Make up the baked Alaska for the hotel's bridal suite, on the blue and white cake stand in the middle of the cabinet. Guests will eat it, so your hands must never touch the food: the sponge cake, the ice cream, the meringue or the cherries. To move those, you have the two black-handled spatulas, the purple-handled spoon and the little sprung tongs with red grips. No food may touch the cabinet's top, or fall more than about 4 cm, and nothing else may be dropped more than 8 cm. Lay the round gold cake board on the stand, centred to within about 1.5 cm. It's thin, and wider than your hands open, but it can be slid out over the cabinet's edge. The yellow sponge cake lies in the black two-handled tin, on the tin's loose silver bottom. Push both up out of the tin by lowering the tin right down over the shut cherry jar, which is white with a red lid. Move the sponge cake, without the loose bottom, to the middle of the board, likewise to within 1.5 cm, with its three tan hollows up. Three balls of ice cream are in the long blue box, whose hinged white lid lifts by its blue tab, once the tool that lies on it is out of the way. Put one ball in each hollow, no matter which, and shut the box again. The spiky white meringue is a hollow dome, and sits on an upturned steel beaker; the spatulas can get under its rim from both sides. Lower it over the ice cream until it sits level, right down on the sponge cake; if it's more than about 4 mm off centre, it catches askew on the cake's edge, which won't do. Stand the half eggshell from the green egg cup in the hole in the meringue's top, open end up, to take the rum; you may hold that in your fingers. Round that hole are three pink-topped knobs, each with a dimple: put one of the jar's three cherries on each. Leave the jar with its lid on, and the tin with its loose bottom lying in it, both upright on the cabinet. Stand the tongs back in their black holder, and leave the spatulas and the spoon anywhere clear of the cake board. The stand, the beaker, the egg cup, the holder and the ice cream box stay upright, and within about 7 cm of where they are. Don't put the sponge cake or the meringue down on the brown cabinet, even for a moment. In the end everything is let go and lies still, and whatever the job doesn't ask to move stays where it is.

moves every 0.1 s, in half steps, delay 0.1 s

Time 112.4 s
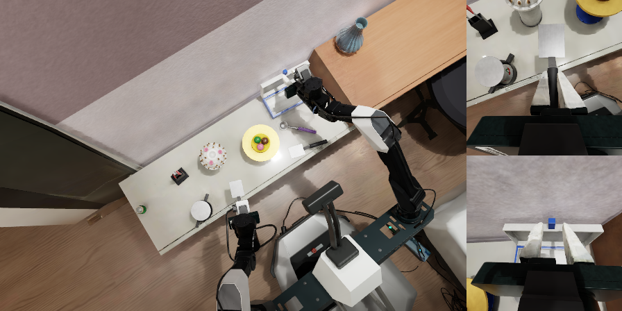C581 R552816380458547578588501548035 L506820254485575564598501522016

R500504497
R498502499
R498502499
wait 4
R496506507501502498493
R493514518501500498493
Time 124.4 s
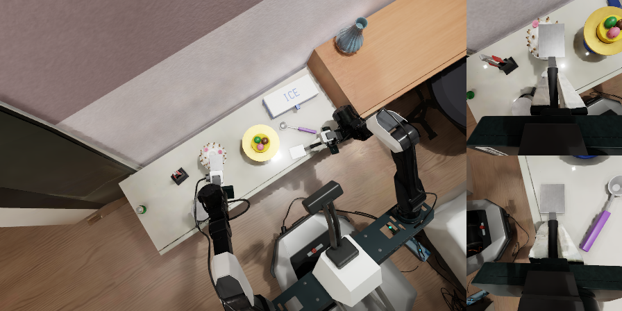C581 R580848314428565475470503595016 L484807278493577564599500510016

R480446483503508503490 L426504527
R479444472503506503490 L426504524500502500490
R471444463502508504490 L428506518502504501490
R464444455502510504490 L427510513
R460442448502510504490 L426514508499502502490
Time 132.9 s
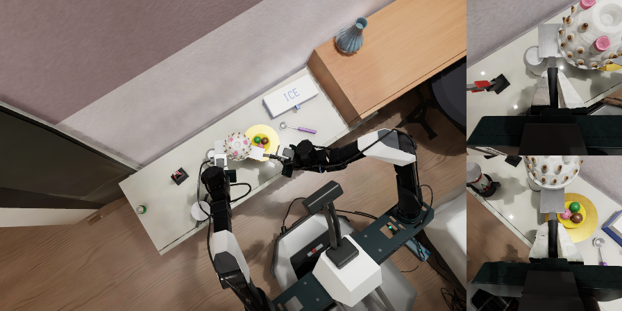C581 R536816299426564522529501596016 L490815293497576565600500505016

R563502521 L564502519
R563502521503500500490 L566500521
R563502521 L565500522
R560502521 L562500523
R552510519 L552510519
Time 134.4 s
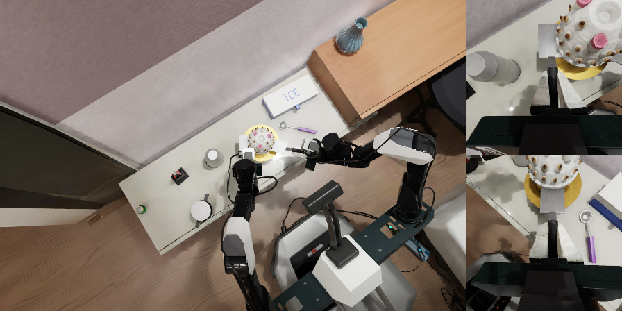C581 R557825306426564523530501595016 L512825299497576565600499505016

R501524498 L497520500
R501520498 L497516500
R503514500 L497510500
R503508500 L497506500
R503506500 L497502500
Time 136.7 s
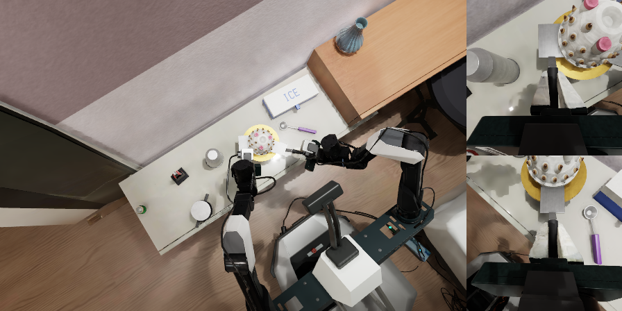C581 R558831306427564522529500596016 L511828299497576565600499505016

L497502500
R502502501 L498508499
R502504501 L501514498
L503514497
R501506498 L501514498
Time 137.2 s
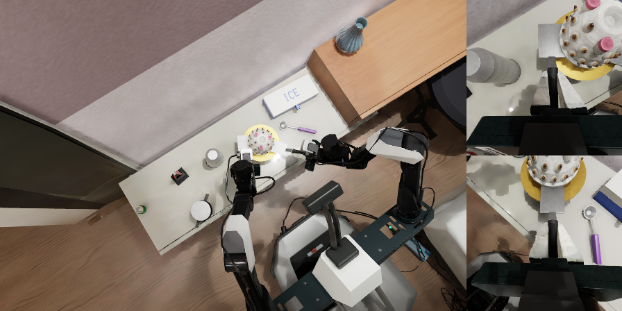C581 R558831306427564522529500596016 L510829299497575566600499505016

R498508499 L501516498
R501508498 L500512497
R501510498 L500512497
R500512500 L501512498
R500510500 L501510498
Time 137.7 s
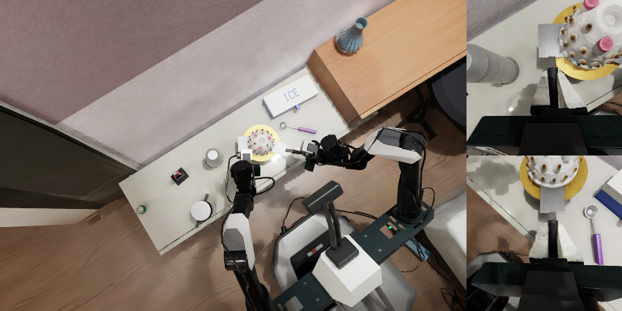C581 R558833306426564522529500596016 L510831299497575566600499505016

R501506498 L501506498
hold
hold
L501502498
L500502497
L503502497
L501502498
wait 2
R511498499 L488498498
R522496495 L476496498
R529490493 L464486499
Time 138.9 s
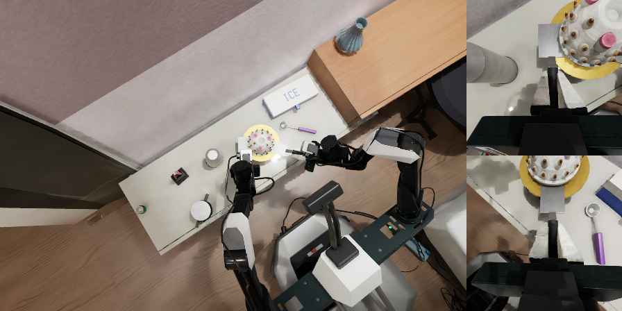C581 R560834305427564522529500596016 L509832299498576565600499504016

R530484491 L463476501
R532462493 L464454499
R532444493 L463438498
R532474511500490503490 L472446471
R535514526500478503490 L482464446
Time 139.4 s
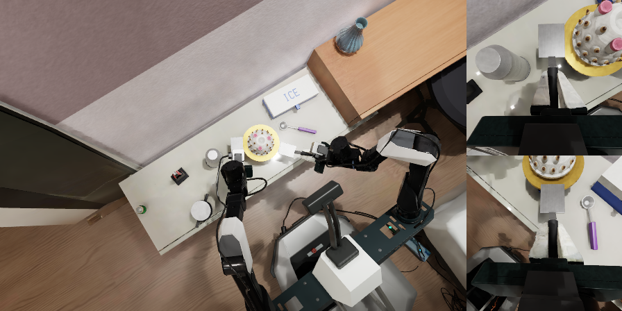C581 R567826303424563518525501597016 L502824297497576565600499505016

R534534531501488496490 L494486448
R529544534499488494490 L497510451
R523552535500478497490 L499526448
R528558544501484496490 L499536442
R528554539500486497490 L498546452
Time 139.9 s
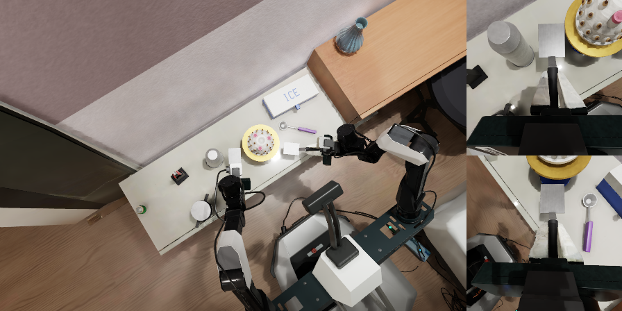C581 R573835309423563506508500600016 L501826285498576565600499505016

R524550533500486497490 L498556462
R523548532498486496490 L498564465
R515540523498492496490 L498562467496500502490
R509530515500498497490 L499554470
R505520507 L499544476
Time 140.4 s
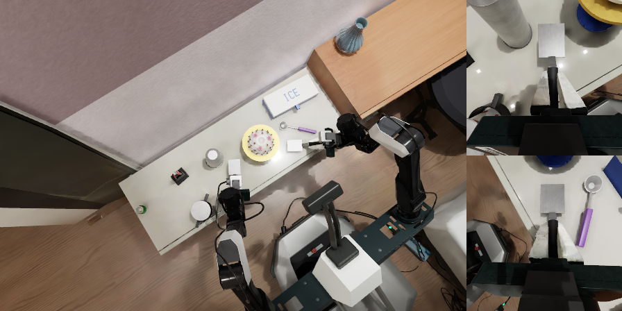C581 R578846316424565497496501600016 L501840275497576565600500505016

R502514507500498500490 L497530485
R501516506 L498526490
R500518503 L499522494
R502518501 L499520494
R503512500 L498514496
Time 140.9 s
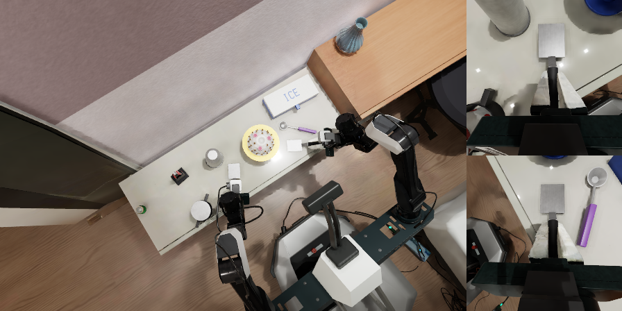C581 R578850317424565497496500600016 L501846273497576565600500505016

R501506498 L498514499
L500514500
L500516500
L498516499
L498510499
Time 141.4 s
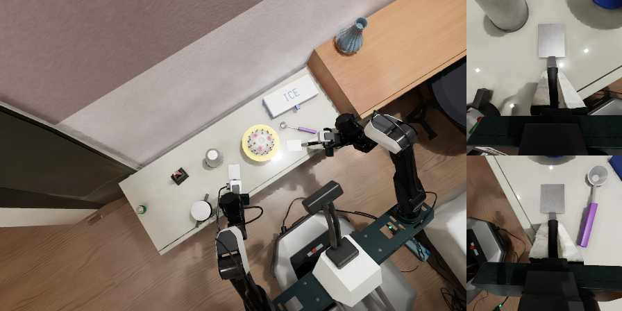C581 R578851317423564497496500600016 L501849273497576565600500505016

L498504499
L500504497
L500504497
L500504497
L500504497
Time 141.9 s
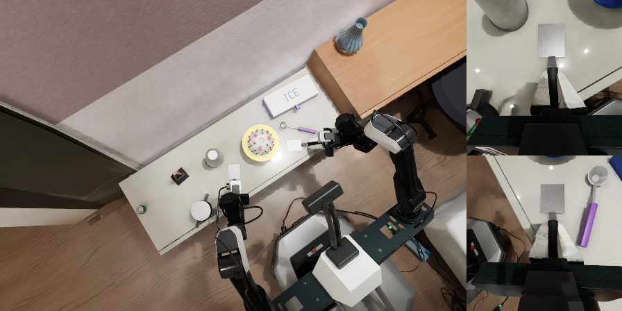C581 R578851317423564497496500600016 L501849273497575566600500505016

L500504497
hold
R500502500498498499520 L498502499498500499521
R500502500498498499520 L498502499498500499521
R500500503500500500516 L500500500500500500517
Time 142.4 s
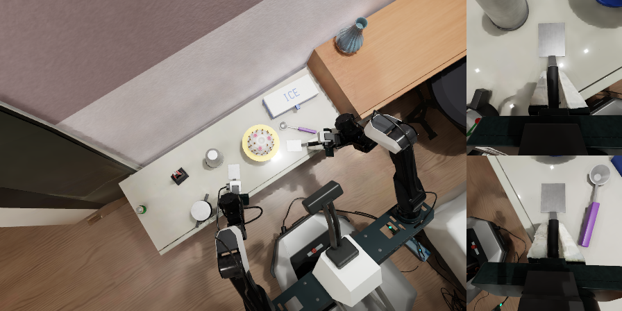C581 R578851316424565495495501600033 L500850272497576565600500505034

R499496504 L502496504
L500496503
hold
hold
R497480500 L502478501
R497460500 L500456503
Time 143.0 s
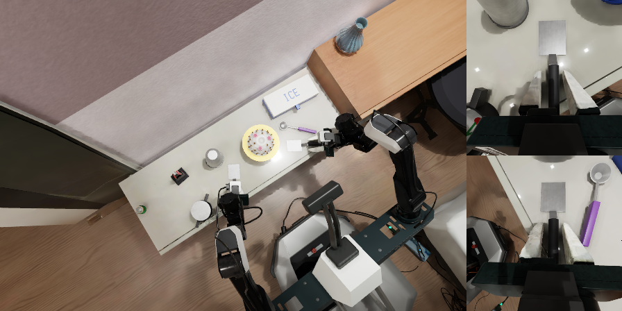C581 R579851316424565495495501600035 L501850272497576564600500505036

R497438500 L495434491503502500500
R498428499 L491428477504504501500
R502420491 L484432448504506501500
R506414487 L479438425503510500500
R505432488 L473450420502508501500
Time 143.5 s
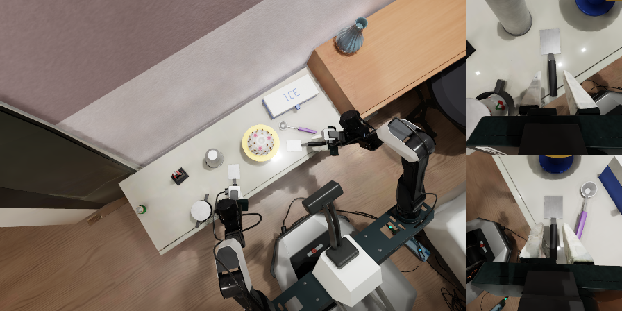C581 R580837315424565495495501600035 L500836266501575566600499499036

R504452493502500504500 L469460428503506503500
R502472494 L471472437502506501500
R501484496 L464486437502506501500
R500492497 L457492436502508501500
R498496499 L454498439500506503500
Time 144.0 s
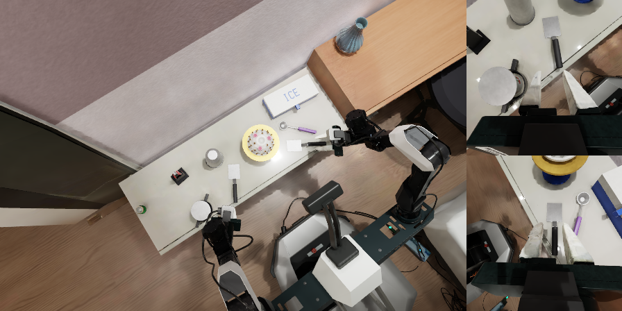C581 R580828314423564496495500600035 L494829250508573568599499489036

L445500444500506503500
L438502446502508501500
L436504452500504500500
L433516462499504502500
L430526468500506500500
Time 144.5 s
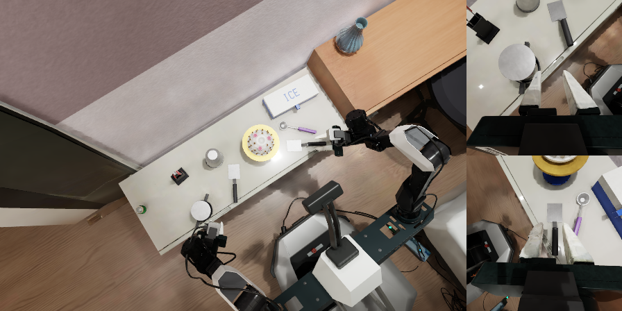C581 R580828314423564496495501600035 L482828238515571568598501479036

L434530474500506500500
L443536481498504499500
L455534489498502499500
L462530492500502500500
L471524494500502500500
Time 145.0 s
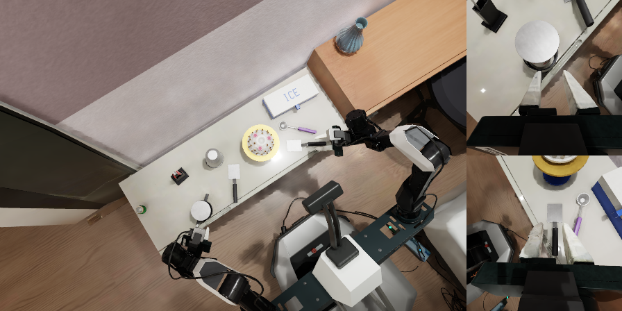C581 R580828314423564496495501600035 L469836233519571568596501472036

L477520494501502498500
L485512496
L487510497
L487508497500502500500
L486510499
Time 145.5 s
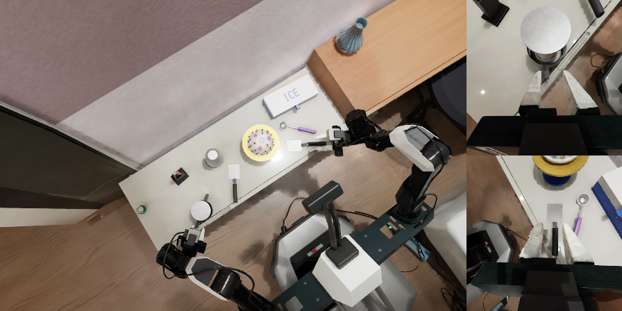C581 R580828314423564496495501600035 L465839233520570568596501470036

L485512496
L487510497
L490508497500502500500
L494504498
L496502499
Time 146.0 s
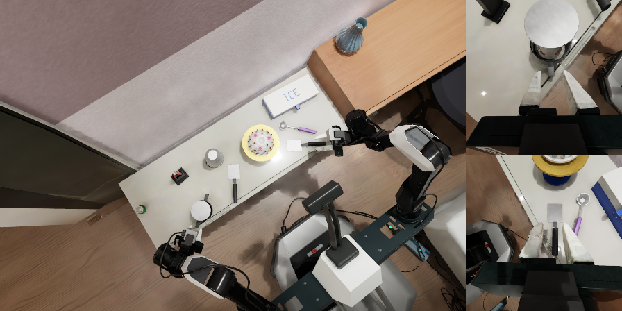C581 R580828314423564496495501600035 L463841232521570568595501469036

hold
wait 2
L501514506
L504526511498498499500
L511536515500496497491
L514538517500498497491
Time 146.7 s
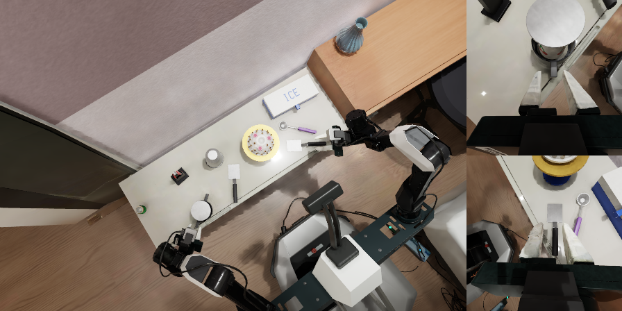C581 R580828314423564496495501600035 L462845234520570569596501470033

L513536516498500499495
L511532515
L508518509498498499473
L507508504498498499473
L504502501500500500487
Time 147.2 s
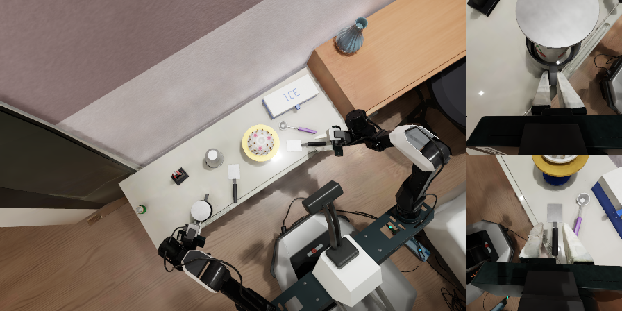C581 R580828314423564496495501600035 L464850237520570568596500471013

L503502500500500500490
L503502500500500500490
L504502501498500499490
L503482503
L499464504502502501490
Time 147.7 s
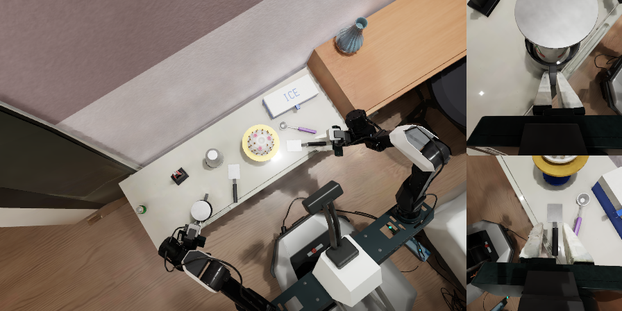C581 R580828314423564496495501600035 L465850237521570568596499472012

L496450505
L492444506
L493452505
L495462503
L496470502
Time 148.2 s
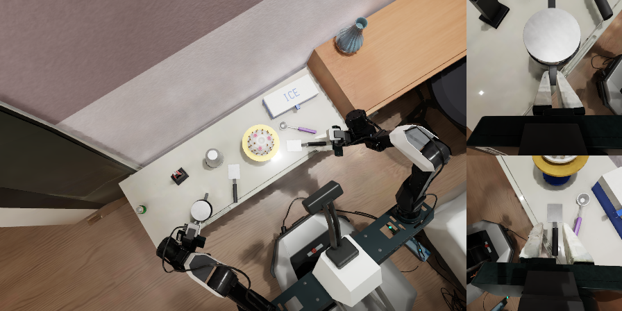C581 R580828314423564496495501600035 L465841237521571568596500471012

L494470501
L494464501
L494462501
L496456502
L496454502
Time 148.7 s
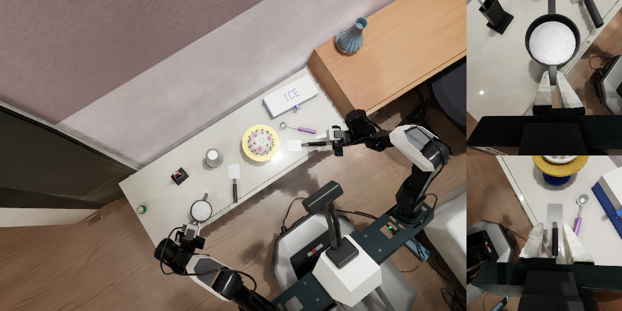C581 R580828314423564496495501600035 L465834237521571568596499471012

L485454487
L474454476503498503490
L457458461
L450460454500496503490
L447468454500494503490
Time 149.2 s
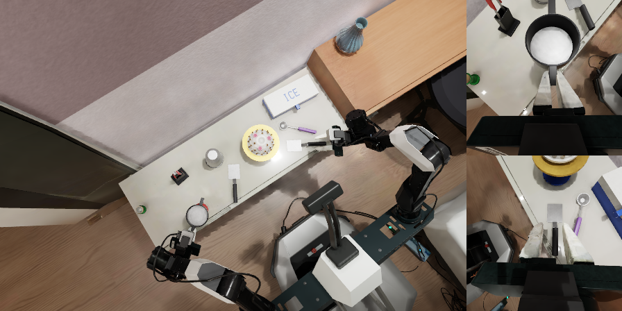C581 R580828314423564496495501600035 L459824230521571568595501470012

L437488482500490500490
L427502510500490500490
L432508522502494501490
L455534517
L474558512502498501490
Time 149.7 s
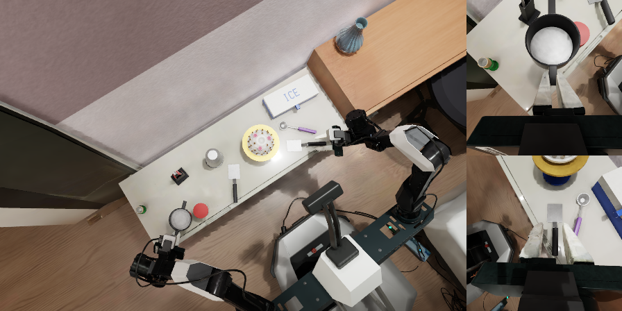C581 R580828314423564496495501600035 L445826229516571568597500477012

L488570508
L492568506
L492558506
L492548504
L495534503503500500490
